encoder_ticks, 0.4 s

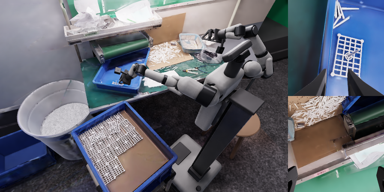R joints 45 70 127 -142 27 -41 -87, 278 -251 403, 79 0 -61, 29 88 37, 90. L joints -7 -42 24 -110 -19 59 18, 586 259 115, 62 36 -70, 66 -73 21, 24. Camera -212 714 983, 50 -43 -75, -65 -76 0
2559,2847,3495,438,2354,1586,1059,90,1969,1565,2327,798,1828,2718,2254,24

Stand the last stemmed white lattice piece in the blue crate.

2559,2847,3495,438,2354,1586,1059,89,1910,1560,2352,904,1772,2687,2262,25
